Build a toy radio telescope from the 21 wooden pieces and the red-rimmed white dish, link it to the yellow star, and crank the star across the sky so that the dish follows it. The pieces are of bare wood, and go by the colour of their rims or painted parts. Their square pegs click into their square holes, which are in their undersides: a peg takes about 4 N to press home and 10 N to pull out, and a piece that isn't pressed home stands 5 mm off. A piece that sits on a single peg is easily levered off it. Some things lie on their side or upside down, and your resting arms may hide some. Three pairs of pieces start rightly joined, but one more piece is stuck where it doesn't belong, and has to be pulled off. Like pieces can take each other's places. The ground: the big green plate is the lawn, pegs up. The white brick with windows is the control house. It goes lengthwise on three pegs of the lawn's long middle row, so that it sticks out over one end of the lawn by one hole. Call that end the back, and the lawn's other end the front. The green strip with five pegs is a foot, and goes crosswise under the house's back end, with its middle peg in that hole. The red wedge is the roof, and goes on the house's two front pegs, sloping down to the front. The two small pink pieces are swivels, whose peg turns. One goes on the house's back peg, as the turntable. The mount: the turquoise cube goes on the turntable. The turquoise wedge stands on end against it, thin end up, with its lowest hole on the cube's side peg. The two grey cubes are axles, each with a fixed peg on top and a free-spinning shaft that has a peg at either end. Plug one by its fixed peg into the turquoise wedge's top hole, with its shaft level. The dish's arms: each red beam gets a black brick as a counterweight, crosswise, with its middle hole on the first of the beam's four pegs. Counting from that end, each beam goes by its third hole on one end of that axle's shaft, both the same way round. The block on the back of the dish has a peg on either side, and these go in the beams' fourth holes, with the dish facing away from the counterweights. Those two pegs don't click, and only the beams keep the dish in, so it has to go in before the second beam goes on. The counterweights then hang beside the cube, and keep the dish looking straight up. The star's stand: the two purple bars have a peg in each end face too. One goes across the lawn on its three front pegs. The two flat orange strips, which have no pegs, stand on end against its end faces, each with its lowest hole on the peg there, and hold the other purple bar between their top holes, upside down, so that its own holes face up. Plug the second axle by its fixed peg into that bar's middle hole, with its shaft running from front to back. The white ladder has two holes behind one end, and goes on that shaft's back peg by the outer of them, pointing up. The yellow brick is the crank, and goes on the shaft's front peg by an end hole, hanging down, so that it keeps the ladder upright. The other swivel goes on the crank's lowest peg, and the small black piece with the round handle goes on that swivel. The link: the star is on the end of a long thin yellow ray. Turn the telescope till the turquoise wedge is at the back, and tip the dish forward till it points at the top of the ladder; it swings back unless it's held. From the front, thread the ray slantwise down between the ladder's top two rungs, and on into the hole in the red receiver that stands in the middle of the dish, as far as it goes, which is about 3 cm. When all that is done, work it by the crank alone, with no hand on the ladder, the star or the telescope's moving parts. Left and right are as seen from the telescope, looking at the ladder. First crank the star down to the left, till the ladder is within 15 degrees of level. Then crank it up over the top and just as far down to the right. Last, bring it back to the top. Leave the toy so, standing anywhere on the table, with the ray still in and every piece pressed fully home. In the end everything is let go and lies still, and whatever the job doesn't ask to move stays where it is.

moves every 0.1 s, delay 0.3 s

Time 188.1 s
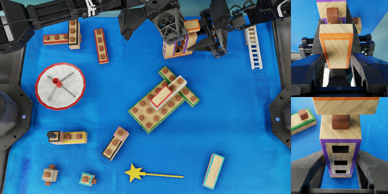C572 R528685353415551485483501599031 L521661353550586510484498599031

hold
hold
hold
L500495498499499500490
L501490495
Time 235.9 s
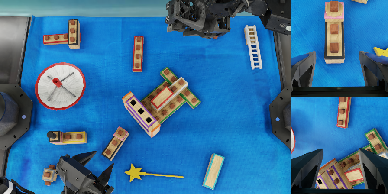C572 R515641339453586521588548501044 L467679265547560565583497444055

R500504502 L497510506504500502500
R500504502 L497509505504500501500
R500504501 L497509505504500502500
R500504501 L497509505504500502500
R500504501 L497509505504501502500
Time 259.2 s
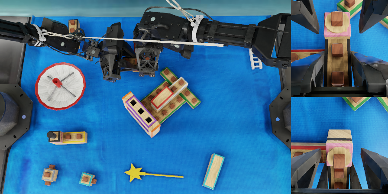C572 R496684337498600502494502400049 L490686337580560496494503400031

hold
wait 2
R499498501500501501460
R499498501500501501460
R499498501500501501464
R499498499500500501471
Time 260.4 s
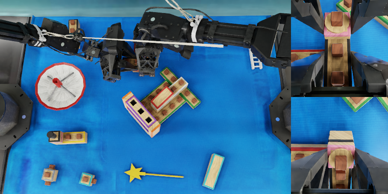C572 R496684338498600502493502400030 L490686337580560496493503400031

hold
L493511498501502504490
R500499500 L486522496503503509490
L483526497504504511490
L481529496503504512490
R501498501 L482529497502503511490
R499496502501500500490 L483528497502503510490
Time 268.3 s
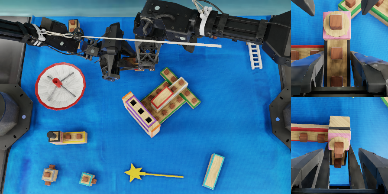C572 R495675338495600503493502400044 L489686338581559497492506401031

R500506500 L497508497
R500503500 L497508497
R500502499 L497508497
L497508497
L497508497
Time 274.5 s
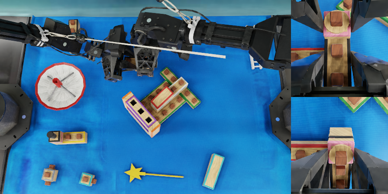C572 R497682337504600505489506401030 L491686337580560497489509401031

R499498501 L482531494502504511490
R498496501500500501490 L482531494502504511490
R497494501500500502490 L482531493501503511490
R496492500501500503490 L482530493501503510490
R496490500 L482530494500502510490
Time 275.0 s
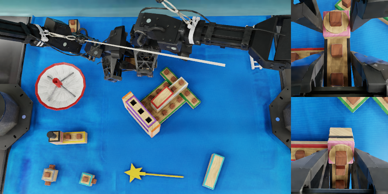C572 R497682337504600505489506401030 L491686337579562497487511402031

R495488500501499503490 L482530494500502510490
R495485499501499503490 L483529494500502510490
R495482499501499503490 L483529494500502510490
R495479499501499503490 L484526495500501509490
R495477499501499503490 L486524496499501507490
R496476499 L488520497499500506490
R497474499 L490517498498499505490
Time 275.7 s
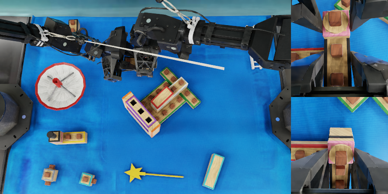C572 R497682337504600505488505401030 L491686337578562497486512402031

R497475500501499502490 L491516499498499504490
R497474500 L490516499498499504490
R496475501501499503490 L491514500498499504490
R496476501501499504490 L492513501498499503490
R496477502501499504490 L493511502498498503490
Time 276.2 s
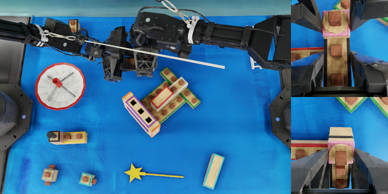C572 R497681337506600504488505401030 L491686337579561496487511401031

R496477502502499504490 L495509502498498502490
R495477501502499504490 L494509502498498502490
R495477501502499504490 L494510502499498503490
R495479501501499504490 L493510502499499503490
R495481501501500505490 L493511502499499503490
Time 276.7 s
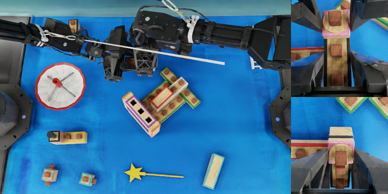C572 R497680337507600504488505401030 L492685336580560496487510401031

R495483501502500505490 L493513502499499504490
R496484500501500504490 L492513501499499504490
R497484500501500504490 L493513501499499504490
R497484500501500504490 L493513501499499504490
R497485499501500503490 L493513501499499504490
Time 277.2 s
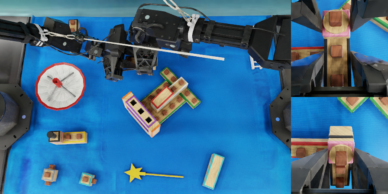C572 R497679337507600504489505401030 L492684337581559496488510401031

R497485499501500503490 L493513501499499504490
R498486499501500503490 L493513501499499504490
R498487500501500503490 L493513501499499504490
R498487499501500503490 L493513501499499504490
R498487499501501503490 L493513501499499504490
R498487499501502503490 L493513501499499504490
R499486500502502503490 L493513501499499504490
R499486500502503503490 L493513501499499504490
R499486500502503503490 L493513501499499504490
R499485500502503503490 L493513501499499504490
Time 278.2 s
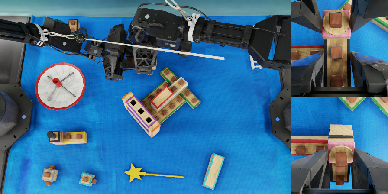C572 R497679337506600504487505401030 L492684337581559496488510401031

R499485500502504503490 L493513501499499504490
R499485501502504502490 L493513501499499504490
R500485501501502502490 L493513501499499504490
R500486501501500502490 L493513501499499504490
R500486502 L492514502499499504490
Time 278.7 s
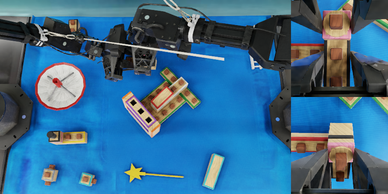C572 R496678337505600505484506402030 L492684337581559496488510401031

R500486502 L492514502499499504490
R500486502 L492514502499499504490
R500487502 L492515502499499505490
R500487502 L492515502499499505490
R500487502 L492515502500499505490
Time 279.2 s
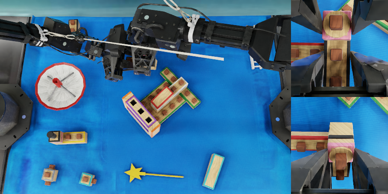C572 R496678337506600505484506402030 L492684337581558496488510401031

R500487502 L492515502500499505490
R504512503499500497490 L494509502
R507572502495500484490 L495509502
R507582502494501482490 L495508502
R506575502494501483490 L495508502
R505565501495501486490 L495508502
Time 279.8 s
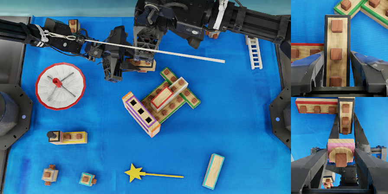C572 R494656337489599511483509402030 L491686336580560496488509401031

R505553501496501489490 L495508502
R504541501497501491490 L495508502
R502530501497500493490 L495508502
R502520500498500495490 L495508502
R500509500 L495508502
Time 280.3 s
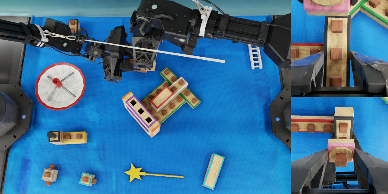C572 R495668337499600508484508402030 L491686336580560496488509401031

R499502500 L495508502
L495508502
L495508502
L495508502
L495508502
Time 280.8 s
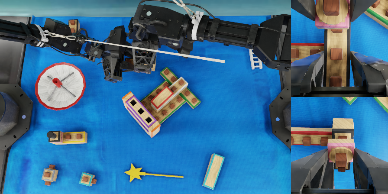C572 R496674337503600506484507402030 L491686336580560496488509401031

L495508502
R506495500 L496506501500500502490
R512489499500499501490 L498503500500500501490
R517488496498492501490 L498503500
R520486494497487502490 L498503500
R520490491496483503490 L498503500
R519493488495482504490 L498503500
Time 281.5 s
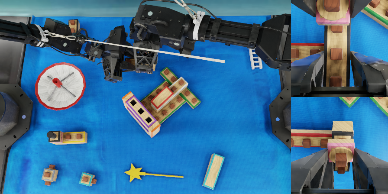C572 R498672336503600505488506401030 L491686336580560496488509401031

R519495488495481504490 L498503500
R520496487496481504490 L498503500
R520497487496481504490 L498503500
R521498487496481504490 L498503500
R522500487496482504490 L498503500
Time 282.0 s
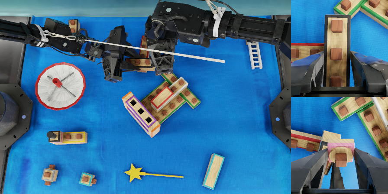C572 R507671331498600498521498402030 L491686336580560496488509401031

R523500487497482505490 L498503500
R523501486497482506490 L498503500
R523501486497482506490 L498503500
R523507486497483505490 L500503500500500505490
R522511487498484505490 L501504500500500508490
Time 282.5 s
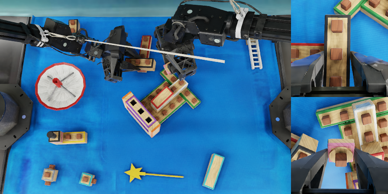C572 R515671325493599491551496414030 L491686336580560496488509401031

R515517491499490503490 L503505500501501512490
R509521496499496502490 L504505501502501515490
R505515498 L504505500502502515490
R504510499 L503505499503503514490
R504507499 L502504500503503511490
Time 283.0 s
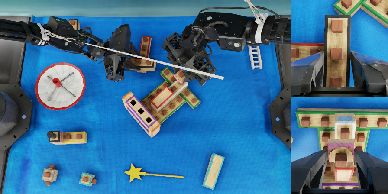C572 R521675321489599488566498425030 L492686337572569496489505401031

R504507499 L502505500503503508490
R504507499 L502504501502502505490
R505506499 L501503501501502503490
R503505499 L501503500501501502515
R502503499 L501502501500501501515
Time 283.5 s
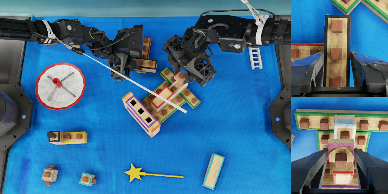C572 R521676321488598487566499425030 L493687336561579496487506401031

R501502500 L501502501500500500512
L503497501
L501495502
L499493501
L496490501
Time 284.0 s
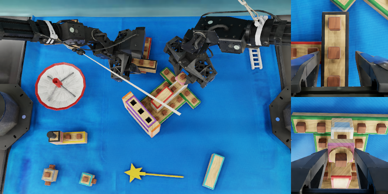C572 R522677321489598487566497425030 L493688336559580496485505401044

L493486502
L491481503
L490479504
L492482504
L493484503
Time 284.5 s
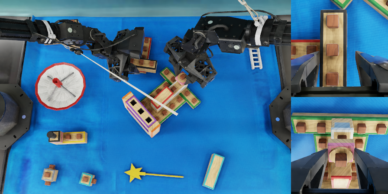C572 R522677321489598487566497425030 L491687336559581495484505401044

L493485503
L494485503
L494486503
L494487503
L494487503
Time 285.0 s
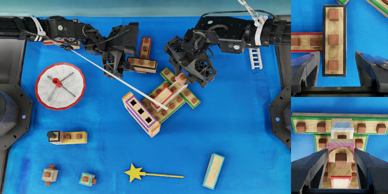C572 R522677321489598487566497425030 L488682336559581495484506401044

L496489503
L497491504
L498493503
L499494503
L499494503
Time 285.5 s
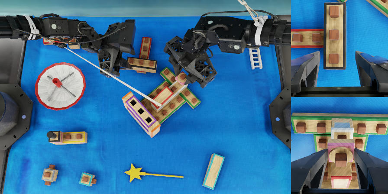C572 R522677321489598487566497425030 L486680336559581495484506401044

L499494503
L499494502
L499497501
hold
hold
hold
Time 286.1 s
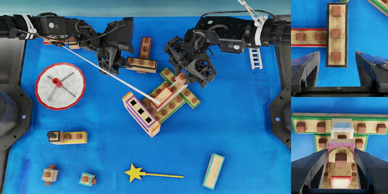C572 R522677321489598487566497425030 L486678337560580496485506401044

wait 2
R500501499499501500490
R500502498
R500502498
R500503499
R501503499
R500503499
R500503499
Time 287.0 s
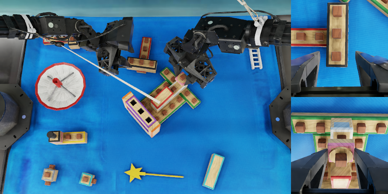C572 R521678320489598486565497424030 L486678337560580496486506401044

R500504499
R501503500
R501503499
R501502499
R501502499
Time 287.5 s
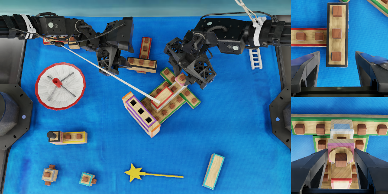C572 R521679320489598486565497424030 L486678337560580496486506401044

R501503500
R500503499
R500503499
R500503499
R500502500
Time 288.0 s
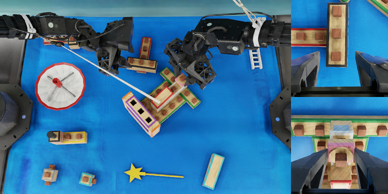C572 R522680320489598486565497424030 L486678337560580496486506401044

R501502500
R501502500
R501502499
R501502499
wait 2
R502502500
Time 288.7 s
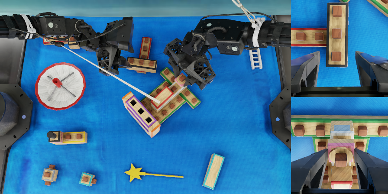C572 R521680320488598486565497424030 L486678337560580496486506401044

R502502500
R502502500
R502502500
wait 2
R501497500
R501492500
R502486500
R501480501
R498483502
R495489502502501503490
R494495503502501503490
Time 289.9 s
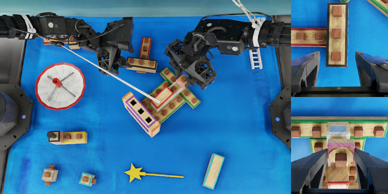C572 R523679319491598485565494424030 L486678337560580496486506401044

R495498502502501503490
R496498501501501503490
R498499500
R498498500
R498497500
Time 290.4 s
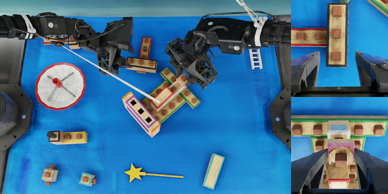C572 R522679320489598486565496424030 L486678337560580496486506401044

R499497500
R499497500
R498496500
R498497500
R499497501
R499497501
R499497501
R499497501
R499497501
R499498500
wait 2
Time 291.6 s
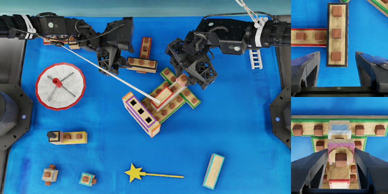C572 R522679320488598486564497424030 L486678337560580496486506401044

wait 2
R499500499
R500501499
R500502500
hold
R500502499
R500503499
R500503499
R501503499
R501504499
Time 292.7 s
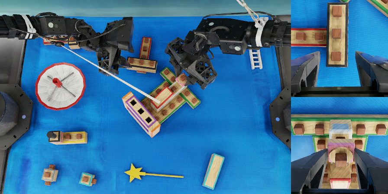C572 R522678320487598487564498423030 L486678337560580496486506401044

R501504499
R501505499
R502506498
R502507498
R503507498
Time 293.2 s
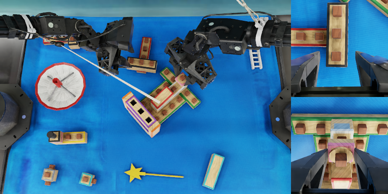C572 R521678320487598487564499423030 L486678337560580496486506401044

R503507498
R503506498
R503506498
R503506498
R502505498
R501503499
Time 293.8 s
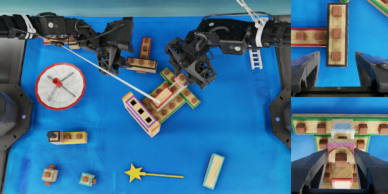C572 R522679320487598487564498423030 L486678337560580496486506401044

R500502499
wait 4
R501503499
R501505500501499499490
R502507500
R503509501501498498490
R504510501501498497490
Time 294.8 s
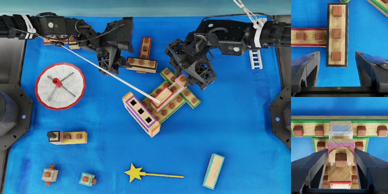C572 R522680320487598487564498423030 L486678337560580496486506401044

R504507503
R504508503502499498490
R505509503502499497490
R505510503502499497490
R500500500500500500490
hold
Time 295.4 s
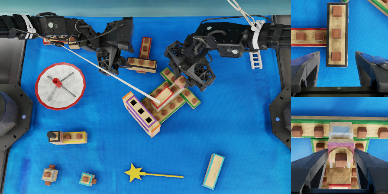C572 R522681320488598487565498424030 L486678337560580496486506401044

hold
R501502500
R503504502502500499490
R504506504503500498490
R504506504503500498490
R505506506503500498490
R506507506503499498490
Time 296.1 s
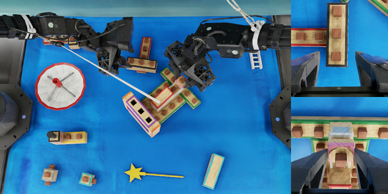C572 R522681320488599488564499424030 L486678337560580496486506401044

R506508506502499497490
R506508506502499497490
R507509505502499497490
R508510506502499496490
R500500500500500500490
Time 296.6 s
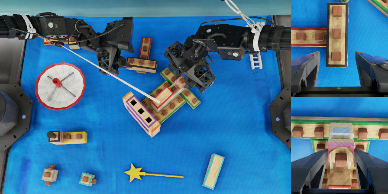C572 R522682320488599490565500424030 L486678337560580496486506401044

R500500500
R501501501
R501502501
R502503502
R503505504
R505506505501500498490
R506508506
R506508506502499498490
